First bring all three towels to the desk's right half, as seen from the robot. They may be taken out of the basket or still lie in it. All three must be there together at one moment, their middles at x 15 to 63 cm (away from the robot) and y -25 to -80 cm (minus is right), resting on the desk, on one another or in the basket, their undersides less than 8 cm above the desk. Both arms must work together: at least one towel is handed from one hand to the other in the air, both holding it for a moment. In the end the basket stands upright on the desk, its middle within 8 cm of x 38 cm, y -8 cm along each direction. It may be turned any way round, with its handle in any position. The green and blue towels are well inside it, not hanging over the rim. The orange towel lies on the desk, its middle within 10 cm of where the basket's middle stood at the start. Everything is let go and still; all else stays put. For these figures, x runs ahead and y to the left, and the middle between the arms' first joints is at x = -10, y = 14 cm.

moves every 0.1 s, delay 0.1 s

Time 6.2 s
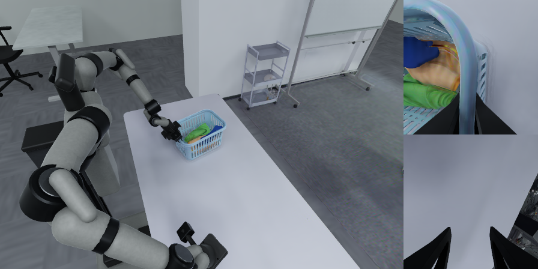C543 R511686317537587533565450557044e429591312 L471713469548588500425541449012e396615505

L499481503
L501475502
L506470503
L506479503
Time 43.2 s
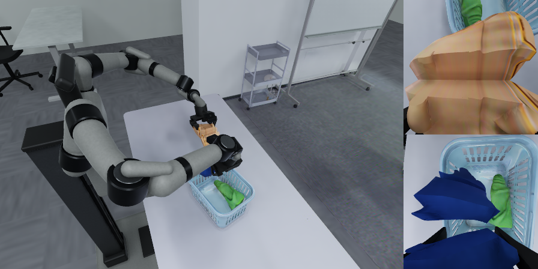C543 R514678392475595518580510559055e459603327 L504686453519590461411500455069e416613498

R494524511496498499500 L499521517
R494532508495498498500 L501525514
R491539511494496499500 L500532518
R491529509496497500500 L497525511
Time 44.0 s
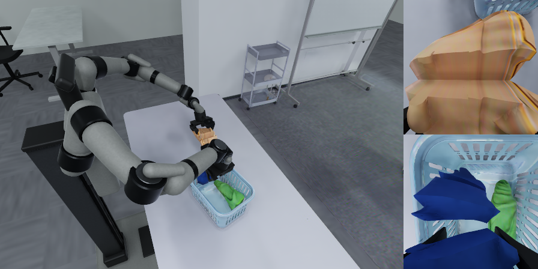C543 R512699398478597509578512562055e466612333 L503706467519591463412500453069e414622500

R498529501 L499520508
R501534498 L499522512
R502538497 L498527518
R497529499 L496521512
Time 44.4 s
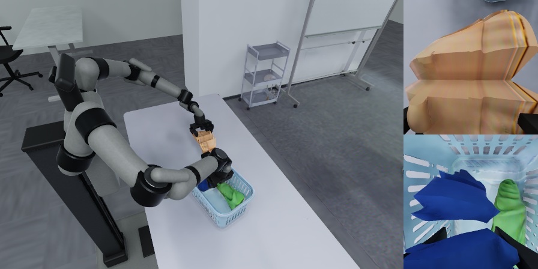C543 R512709398478597509578512561055e467618334 L502714472519591463411500454069e414627500

R502523494 L496517512
R508523489 L495518516
R511521486 L493519521
R507525485 L488523520
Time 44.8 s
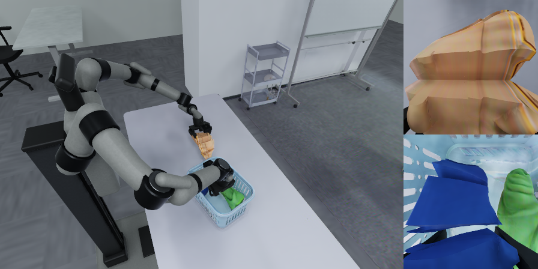C543 R514719394477597509578512562055e468624336 L500722477520590462411500454069e414631500

R508527485 L488523523
R507520489 L492516521e493512502
R503521492 L490515520e493511502
R503525494 L490516518
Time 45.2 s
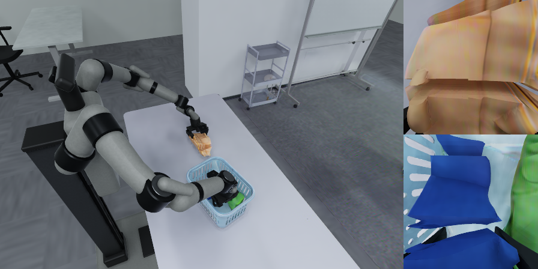C543 R518728387477597508578513561055e469629337 L496731486519591462411499454069e411636500

R501520497499499500514 L493511513500501499522
R496512499499499501514 L496506507501500500522
R497504503500499501509 L501501501500501499513
R498503504
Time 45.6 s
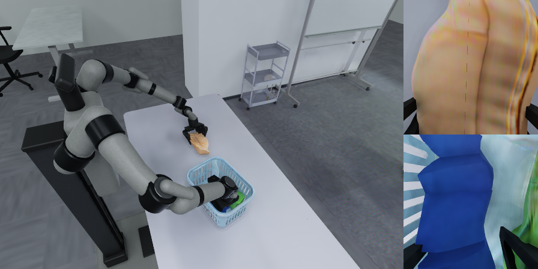C543 R519733385477597508578514561067e469632338 L493735490519591462411499454090e410638501

R504479502 L498480509
R510456500 L492462517
R516440496 L491449526
R520438492 L491448529
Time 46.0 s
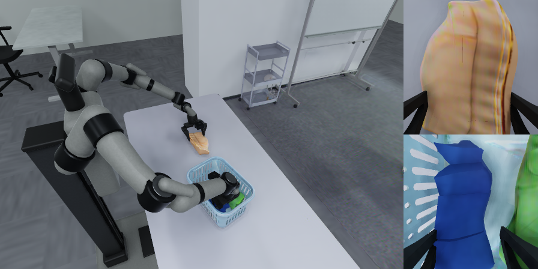C543 R519728386475596508577515563068e469630337 L491729491518590460410499456090e408634502

R515442492 L489452525
R513444493 L488454523
R514442495 L488453524
R515441495 L489451524
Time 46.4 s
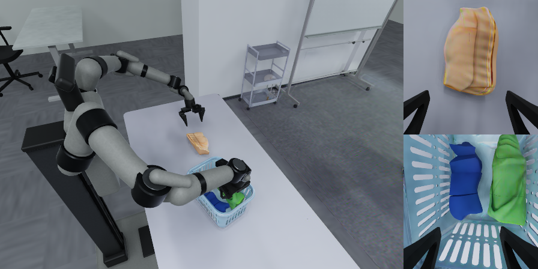C543 R527701383476597508577514562068e468617334 L488706502519590461410500456090e399620506

R508465497 L493470515
R502489498 L498490506
R497502498
R496505498 L500502497
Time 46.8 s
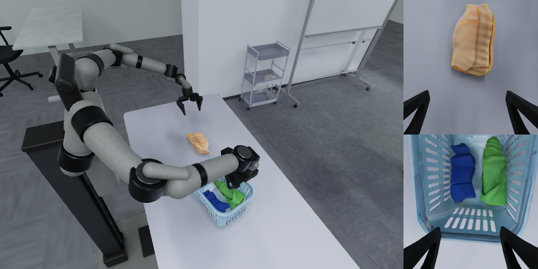C543 R531687383478597508578512562068e467611333 L485696508520591463411501454090e395613507

R497503498 L500501497
R497503498 L500501497
R498502498 L500501497
R498501499 L500501498
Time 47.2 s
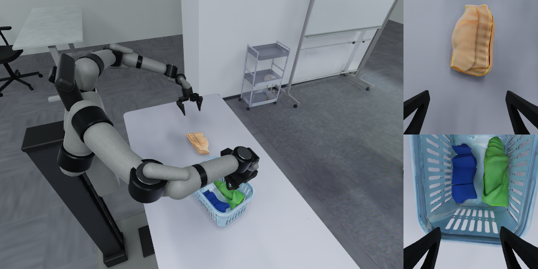C543 R530687382478597508578513562068e467611333 L485696508520591463411501454090e395613507

R499501500
hold
hold
hold
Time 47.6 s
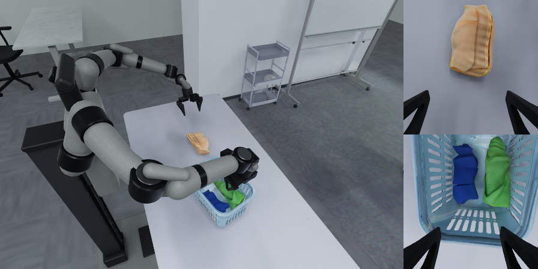C543 R530688382477597508577513562068e467612333 L485696508520591463411501454090e395613507

hold
hold
hold
hold
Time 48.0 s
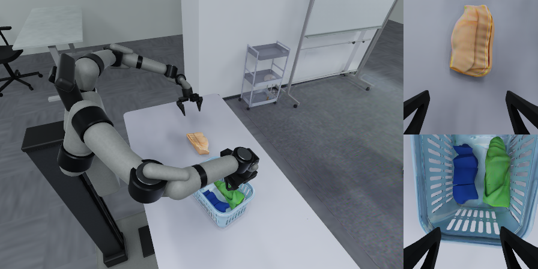C543 R530688382477597508577513562068e467612333 L485696508520591463411501454090e395613507

hold
hold
hold
hold
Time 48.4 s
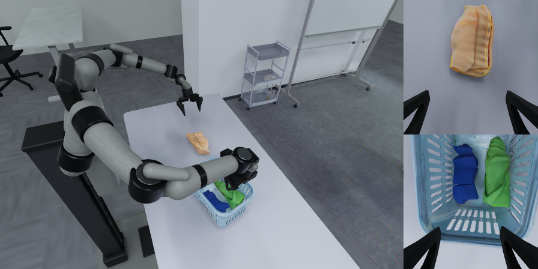C543 R530688382477597508577513562068e467612333 L485696508520591463411501454090e395613507

done
